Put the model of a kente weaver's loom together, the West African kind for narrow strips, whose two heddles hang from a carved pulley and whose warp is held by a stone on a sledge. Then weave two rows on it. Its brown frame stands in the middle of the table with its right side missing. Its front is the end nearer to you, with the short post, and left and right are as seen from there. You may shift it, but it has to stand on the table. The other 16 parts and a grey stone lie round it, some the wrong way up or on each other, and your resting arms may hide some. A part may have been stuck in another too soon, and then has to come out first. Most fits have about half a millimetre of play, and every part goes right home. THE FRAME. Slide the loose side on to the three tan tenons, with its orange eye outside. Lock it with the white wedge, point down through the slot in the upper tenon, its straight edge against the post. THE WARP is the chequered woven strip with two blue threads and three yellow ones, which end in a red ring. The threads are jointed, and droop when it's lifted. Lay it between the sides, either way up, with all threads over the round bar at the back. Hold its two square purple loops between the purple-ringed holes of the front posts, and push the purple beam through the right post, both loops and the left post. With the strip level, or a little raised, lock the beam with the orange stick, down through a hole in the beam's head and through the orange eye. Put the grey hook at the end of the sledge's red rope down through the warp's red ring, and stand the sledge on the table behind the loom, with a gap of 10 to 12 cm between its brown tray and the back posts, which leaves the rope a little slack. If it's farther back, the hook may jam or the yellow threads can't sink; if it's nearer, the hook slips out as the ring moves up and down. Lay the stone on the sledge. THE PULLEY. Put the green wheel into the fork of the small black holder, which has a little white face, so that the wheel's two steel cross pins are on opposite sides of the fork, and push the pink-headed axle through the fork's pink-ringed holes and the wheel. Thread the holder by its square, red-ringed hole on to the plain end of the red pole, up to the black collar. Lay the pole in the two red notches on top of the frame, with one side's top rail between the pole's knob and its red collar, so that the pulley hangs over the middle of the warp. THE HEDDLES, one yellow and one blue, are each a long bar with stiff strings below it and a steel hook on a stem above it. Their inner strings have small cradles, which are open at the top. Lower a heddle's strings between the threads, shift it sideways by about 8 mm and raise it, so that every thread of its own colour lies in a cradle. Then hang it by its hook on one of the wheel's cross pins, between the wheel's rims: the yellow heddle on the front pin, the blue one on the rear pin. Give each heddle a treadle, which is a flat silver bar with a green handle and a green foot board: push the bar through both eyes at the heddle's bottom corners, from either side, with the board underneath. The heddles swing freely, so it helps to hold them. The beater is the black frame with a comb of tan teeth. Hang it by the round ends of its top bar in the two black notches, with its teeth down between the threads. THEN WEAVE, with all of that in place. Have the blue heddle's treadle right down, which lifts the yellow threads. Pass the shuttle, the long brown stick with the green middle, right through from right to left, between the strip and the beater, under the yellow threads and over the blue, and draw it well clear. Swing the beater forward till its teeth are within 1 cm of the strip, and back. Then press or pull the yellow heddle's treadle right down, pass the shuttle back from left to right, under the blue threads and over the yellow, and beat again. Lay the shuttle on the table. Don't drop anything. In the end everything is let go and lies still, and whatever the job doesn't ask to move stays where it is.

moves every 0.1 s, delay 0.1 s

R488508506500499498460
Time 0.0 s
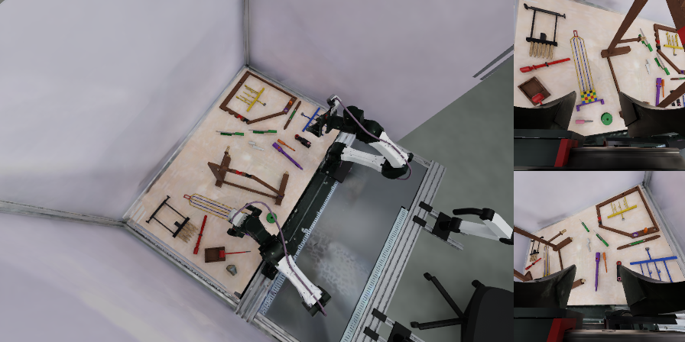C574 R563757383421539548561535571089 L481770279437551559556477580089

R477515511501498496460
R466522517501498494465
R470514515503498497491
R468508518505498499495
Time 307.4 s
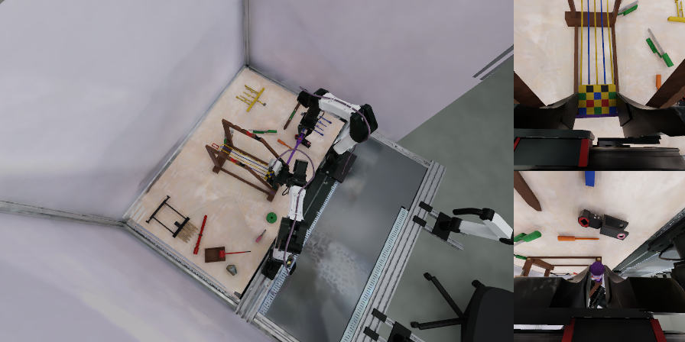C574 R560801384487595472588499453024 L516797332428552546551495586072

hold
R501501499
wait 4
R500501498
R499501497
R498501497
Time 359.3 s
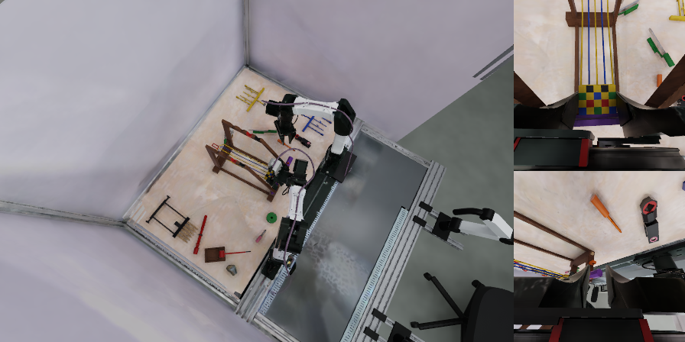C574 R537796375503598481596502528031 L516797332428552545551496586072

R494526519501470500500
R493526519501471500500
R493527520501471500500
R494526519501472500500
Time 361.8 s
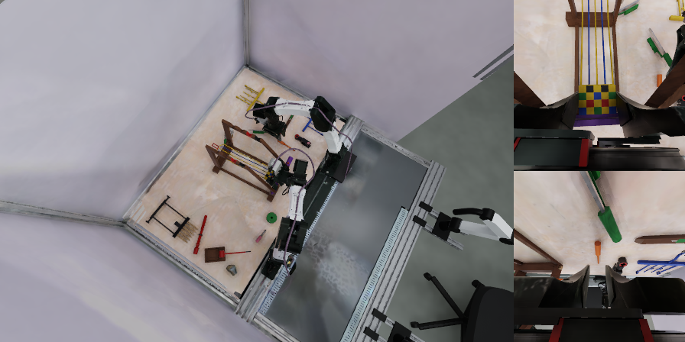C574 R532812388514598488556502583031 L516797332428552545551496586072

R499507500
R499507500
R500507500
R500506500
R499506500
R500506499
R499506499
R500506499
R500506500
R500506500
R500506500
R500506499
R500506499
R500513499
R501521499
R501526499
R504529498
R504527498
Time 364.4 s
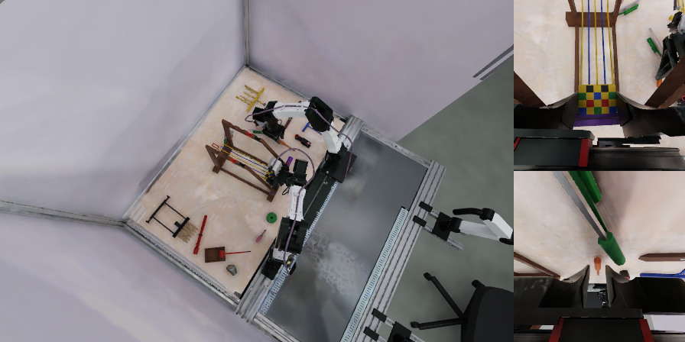C574 R531822389513599489556502583031 L516797332428552545551496586072

R506511497
R506510496
R507510496
R507509496499500497500
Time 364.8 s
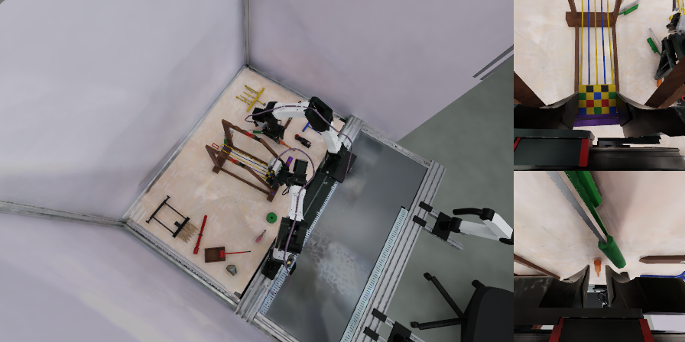C574 R531823389512599489556502583031 L516797332428552545551496586072

R507509496499500497500
R507509496499500497500
R507509496499500497500
R507509497499500497500
R507509496499500497500
R507509496499500497500
R507509496499500497500
R507509496499500497500
R507509496499500497500
R506508497
R503506498
R501503500
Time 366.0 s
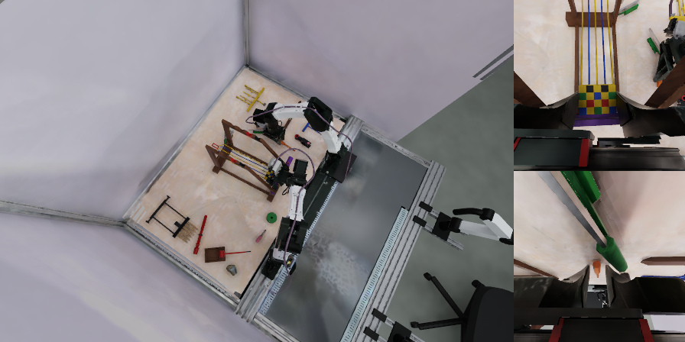C574 R533824388515598489556501583031 L516797332428552545551496586072

hold
hold
R500500500500500500468
R500500500500500500468
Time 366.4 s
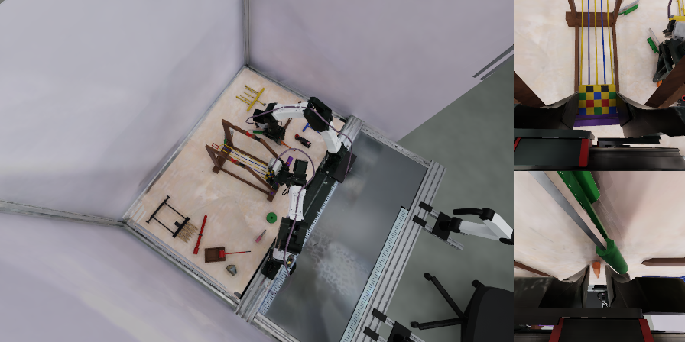C574 R533825388515598489556501583025 L516797332428552545551496586072

R500500499500500500481
R500500499500500500487
R500500499500500500487
R500500500500500500487
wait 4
R500486499499500501490
R499473499
R497462497498498505490
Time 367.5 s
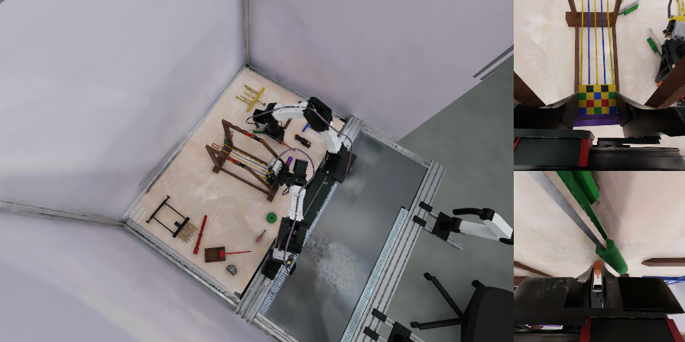C574 R533825388515598488556501583013 L516797332428552545551496586072

R494452496497496510490
R490447493495493517490
R487445491494491522490
R485448488493489525490
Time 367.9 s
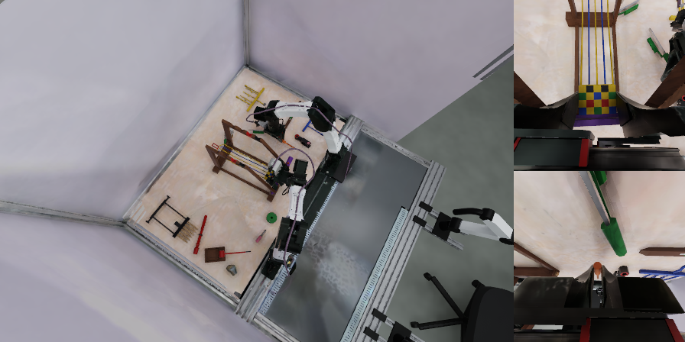C574 R532817387510599487552505585013 L516797332428552545551496586072

R486453486492488526490
R488457485492487526490
R488459484492486526490
R486458485493485528490
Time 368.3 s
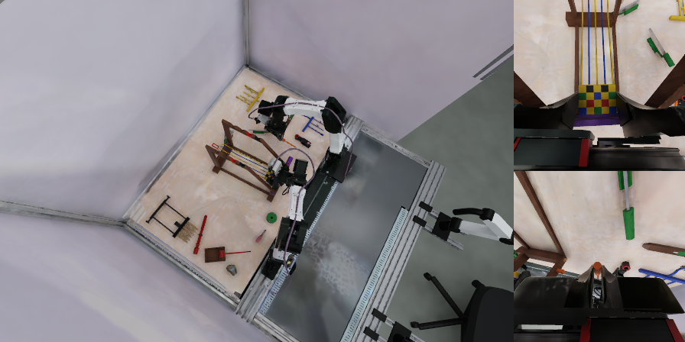C574 R530805384492598482541520589013 L516797332428552545551496586072

R486457485494485529490
R487457485495485530490
R487456485496484530490
R487456484497484531490
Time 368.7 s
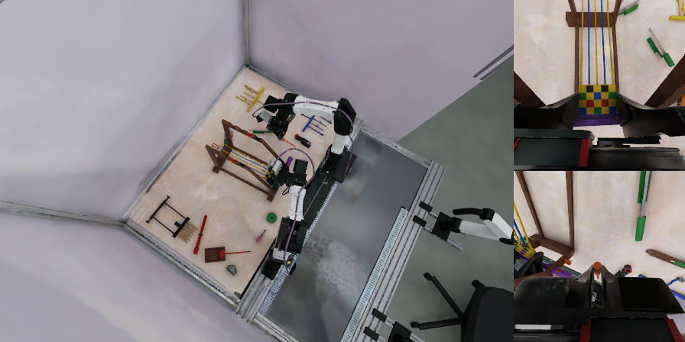C574 R528796381474593475524531592013 L516797332428552545551496586072

R488455484498483531490
R490455483499483531490
R490454484499483531490
R491454483500483531490
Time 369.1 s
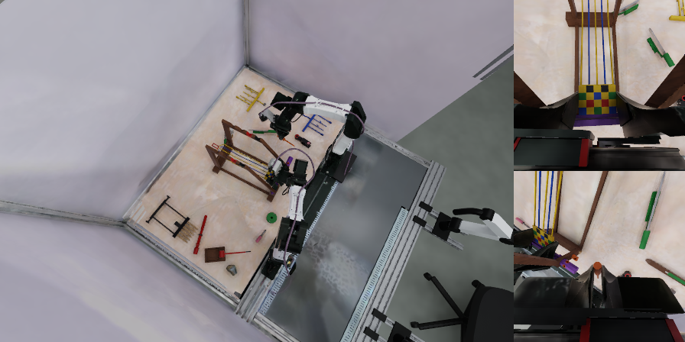C574 R528786377457585470503535594013 L516797332428552545551496586072

R492454483500483531490
R494454482501483532490
R495453481502483532490
R497454480503482532490
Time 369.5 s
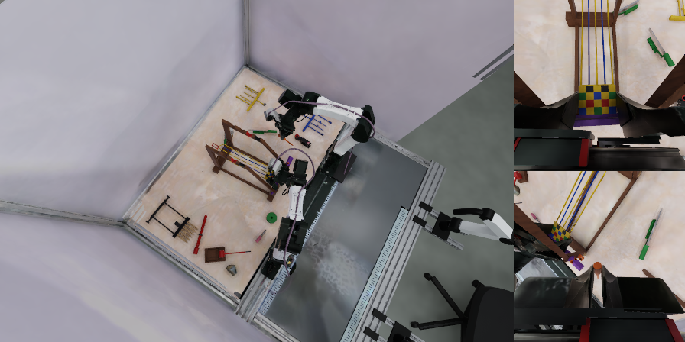C574 R528777373444574464483533593013 L516797332428552545551496586072

R499454479503482532490
R503459475502482532490
R507463471501482532490
R512469466500481532490
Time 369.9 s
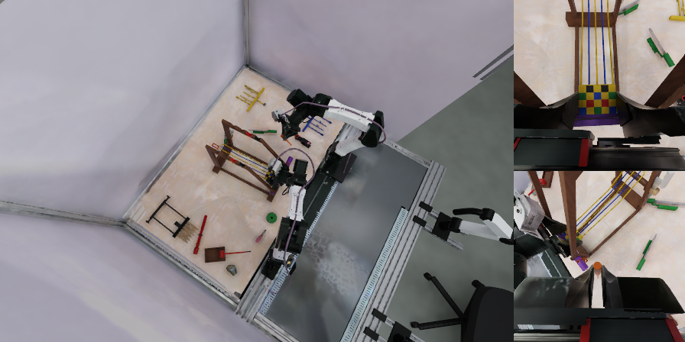C574 R530769368434562458465524590013 L516797332428552545551496586072

R515471463499481533490
R516476462499481533490
R515478463499482531490
R509478472500485526490
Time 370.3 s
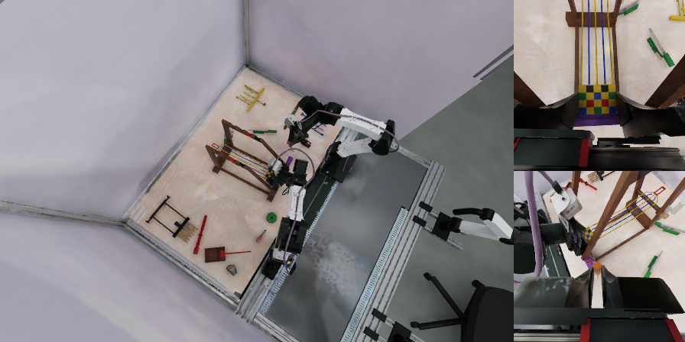C574 R536767359429548449450516585013 L516797332428552545551496586072

R503480474500487522490
R499483476500489519490
R499488474499489516490
R499485479499491513490
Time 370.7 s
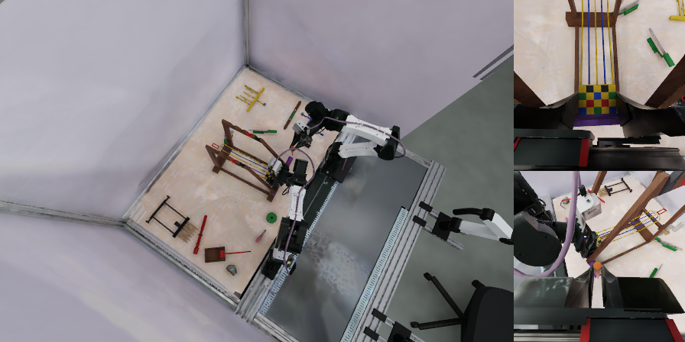C574 R540767352426536442440507580013 L516797332428552545551496586072

R496483483499493511490
R495485485499495510490
R495488484499495508490
R495490486499497508490
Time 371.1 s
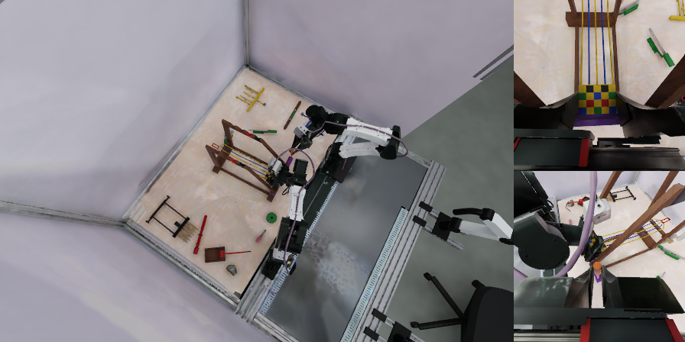C574 R539767349427532439437504578013 L516797332428552545551496586072

R494488488499498507490
R494490489500498507490
R495488491500499507490
R495488494500499507490
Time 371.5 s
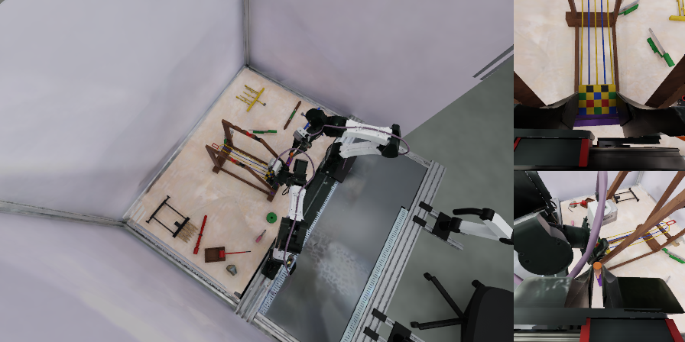C574 R539768345428531437435504576013 L516797332428552545551496586072

R496487496500499507490
R497487497500499507490
R497487497501498507490
R497487497501498507490
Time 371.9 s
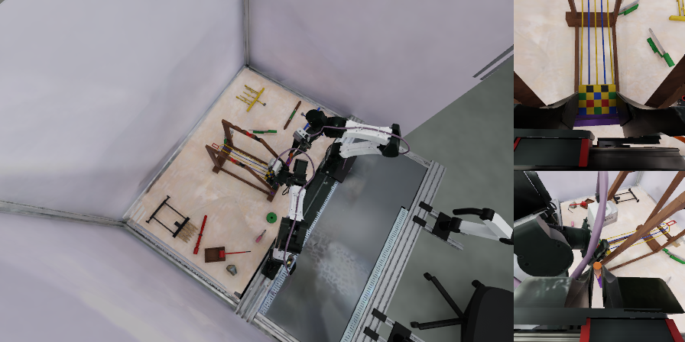C574 R538768345428530438436504577013 L516797332428552545551496586072

R497487497501498507490
R497487496501498507490
R497487496501498507490
R497487497501498507490
R497487497501498507490
R497487497501498507490
R498487497501498507490
R498487497501498507490
R497487497501498507490
R497487497501498506490
R497487497501498506490
R498487497501498506490
R498487497501498506490
R498487497501498507490
R498487497500498506490
R498487497501498506490
R497487497501498506490
R497487497501498507490
R498487497501498506490
R498487497501498506490
R498487497501498506490
R497487497501498507490
R498487497501498506490
R498487497500498506490
R498487497500498506490
R498487497501498506490
R498488497501498507490
R498487497501498506490
R498488497500498506490
R498488497500498506490
R498488497500498506490
R498488497501498506490
R498488497501498506490
R498488497501498506490
R498488497500498506490
R498488497500498506490
R498489497500499506490
R499490497500498505490
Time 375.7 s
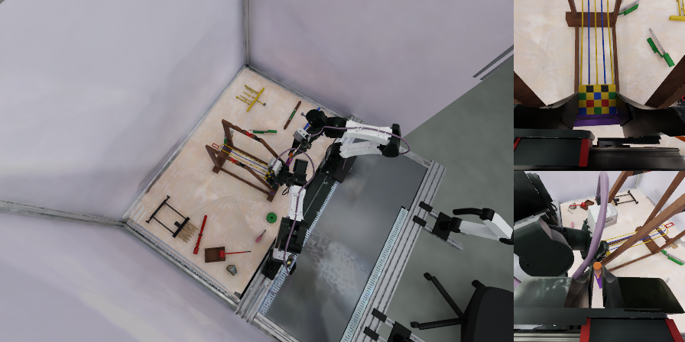C574 R538768345427529438436503576013 L516797332428552545551496586072

R500492497500498504490
R500494497
R500494497
R500494497
R500494497
R500494497
R500494497
R500494497
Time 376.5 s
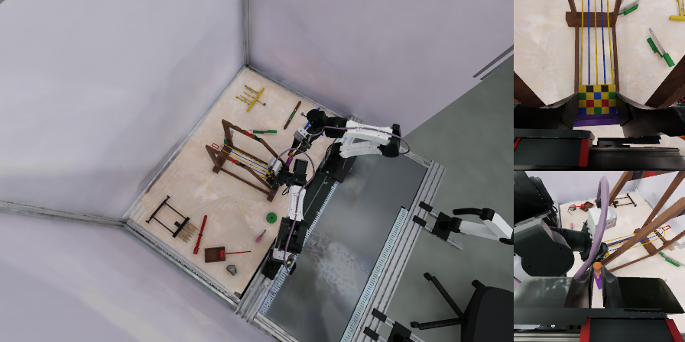C574 R537767345427528438436501576013 L516797332428552545551496586072

R500495497
R501496497
R501496498
R501497498
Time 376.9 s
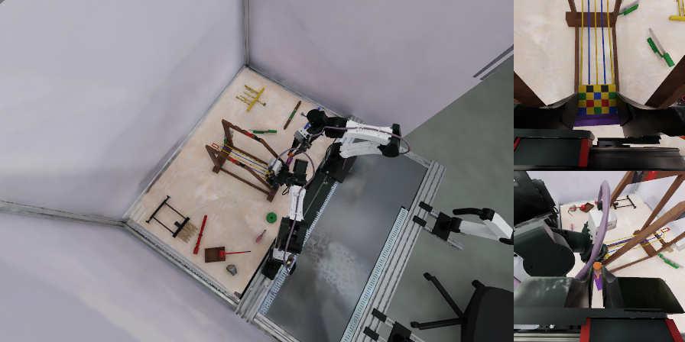C574 R537766344427527437435500576013 L516797332428552545551496586072

R501498498
R501498499
R501498499
R501498499
R501498499
R501498499
R501498499
R501498499
R501498499
hold
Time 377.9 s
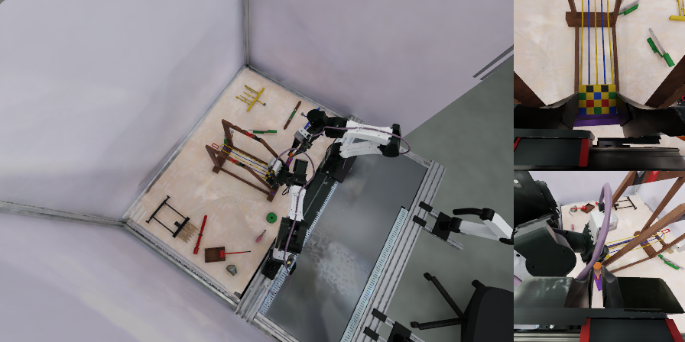C574 R537766344427527437434500575013 L516797332428552545551496586072

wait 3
R501500500499501501490
R501501500498501502490
R502503500497501504490
R502508501496501504490
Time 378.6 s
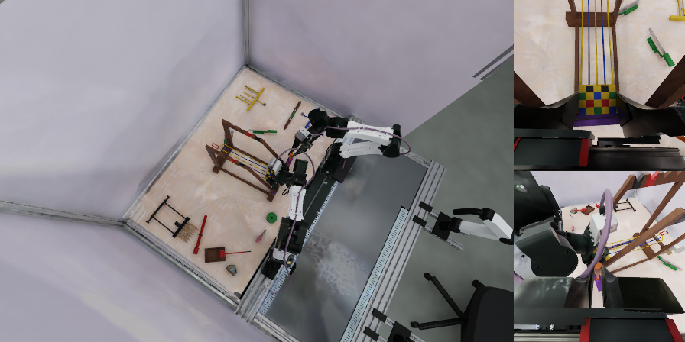C574 R538764344427525437434499575013 L516797332428552545551496586072

R501509502497501502490
R499506503
R498503504
R498505504
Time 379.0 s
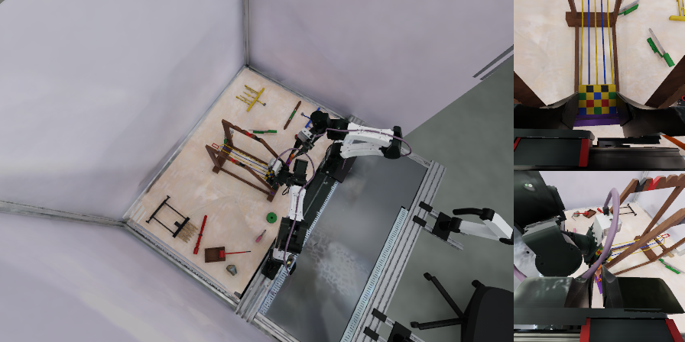C574 R539765342427520435433499574013 L516797332428552545551496586072

R498506504
R498507505
R499507505
R499507504
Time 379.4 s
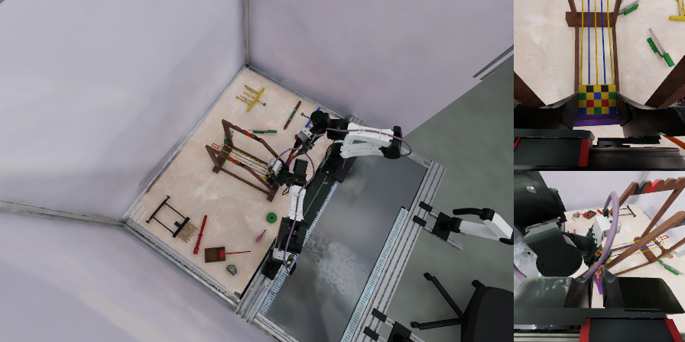C574 R539764342427520435433498574014 L516797332428552545551496586072

R499508504500502498490
R499508504500502498490
R499508505500502498490
R499508505500502498490
R499508504500502498490
R499508505500502498490
R499508505500502498490
R499508505500502498490
R499508505500502498490
R499508505500502498490
R499508504
R499507502
R499505501
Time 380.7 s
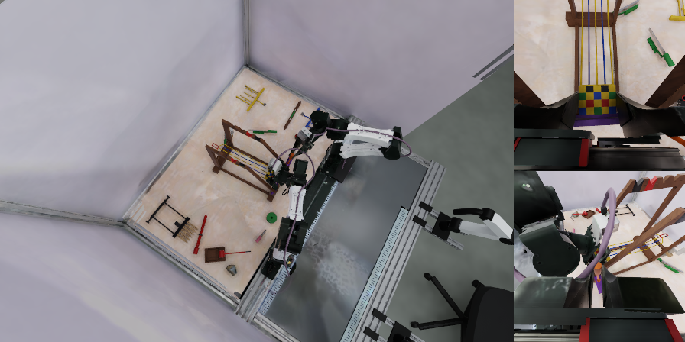C574 R538765343426520436434499575014 L516797332428552545551496586072

R499503501
R499503501
R499503501
R499503501
R499503501
R499502501
R500502500
R500502500
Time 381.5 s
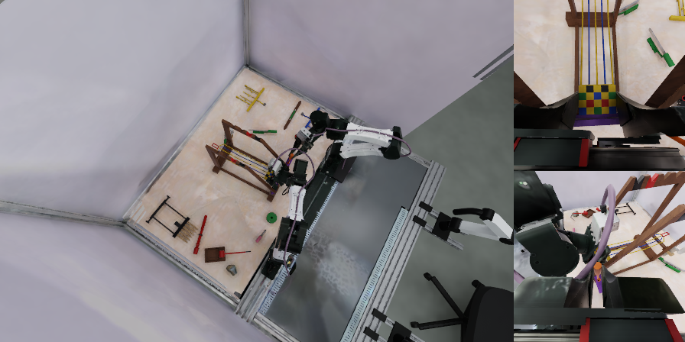C574 R538766343426521436434500575014 L516797332428552545551496586072

hold
hold
hold
hold
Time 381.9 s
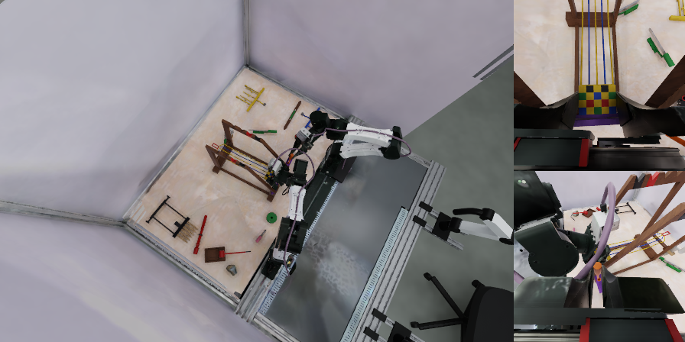C574 R538766343426521436434500575014 L516797332428552545551496586072

R499499502
R498499504
R498499504
R498499503
R499498500
R500497499
